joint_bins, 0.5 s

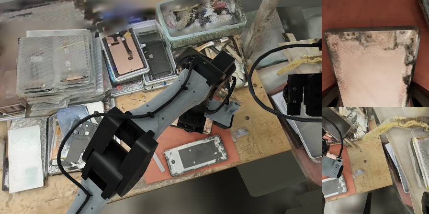R joints -14 76 97 -83 -6 -12, 272 -280 302, 48 -2 -88, -2 -100 1, 98. L joints -44 137 115 -68 0 63, 334 -90 15, 0 0 -100, -96 30 0, 72. Camera 50 8 800, 38 -1 -93, -4 -100 0

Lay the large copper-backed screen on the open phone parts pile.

128 128 128 128 128 128 255 144 79 96 111 127 137 173
